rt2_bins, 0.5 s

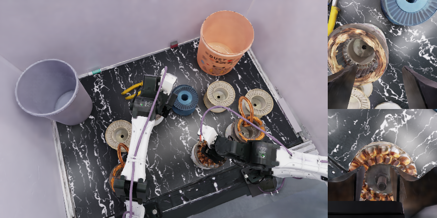R 170 -62 171, 46 45 -76, 68 -73 -2, 39. L 403 64 207, 34 -41 -85, -76 -65 1, 73. Camera 122 145 1045, 29 -11 -95, -33 -94 0

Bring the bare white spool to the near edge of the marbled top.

0 127 128 149 141 114 128 140 128 128 126 128 129 128 42
